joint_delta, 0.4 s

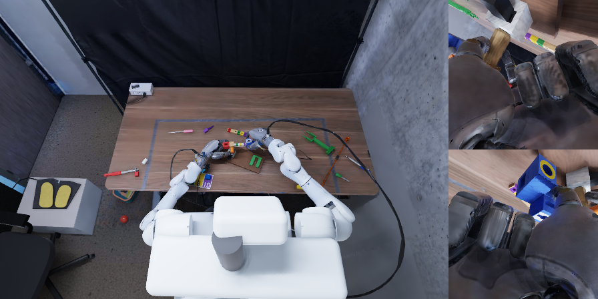R joints -47 -40 -31 -121 -45 -22 38, 532 -66 119, 6 25 -97, -100 1 -6, 25, tips -51 -148 238, -49 -183 239, -25 -147 137, -3 -149 133, 15 -155 126. L joints 51 31 31 -75 12 -29 5, 529 27 72, 8 -86 -50, 100 9 0, 19, tips -69 152 225, -70 181 226, -35 153 129, -16 156 127, 5 164 120. Camera -160 41 1321, 48 2 -88, -1 -100 -2

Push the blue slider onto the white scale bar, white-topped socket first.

R508514484500486489506475i500500500 L499499502501500500498481t500500500r500500500
